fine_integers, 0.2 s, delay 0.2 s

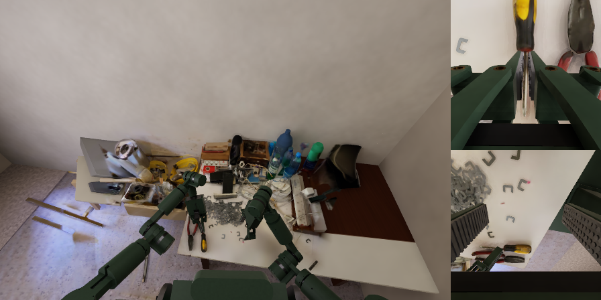R 388 -84 149, -4 17 -98, -98 -22 0, 85. L 435 138 36, -41 -19 -89, -11 98 -16, 5. Camera -40 20 1185, 69 0 -72, 2 -100 2
38765,-8353,14884,-23608,18969,2086,8478,43481,13793,3563,1063,-26906,2493,539

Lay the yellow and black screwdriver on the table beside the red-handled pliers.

38758,-8351,14876,-23602,18981,2088,8520,43449,13787,2790,1077,-26886,2484,0
